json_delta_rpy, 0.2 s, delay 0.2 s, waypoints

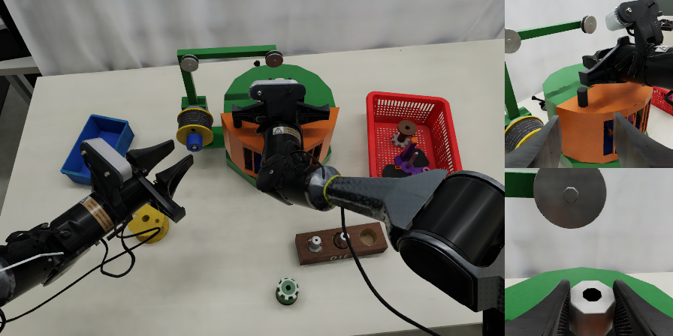R 474 -35 197, 99 -4 -17, -4 -100 0, 28. L 306 133 229, 75 -65 -15, -65 -76 1, 34. Camera -6 8 716, 51 1 -86, -1 -100 -2

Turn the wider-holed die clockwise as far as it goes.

{"right": {"rotation": {"roll": 0.4, "pitch": 0.3, "yaw": -0.1}, "grip": 0.45}, "left": {"position": {"x": 0.4, "y": 4.0, "z": 0.8}, "rotation": {"roll": 1.3, "pitch": -0.3, "yaw": 1.8}, "grip": 0.35}}
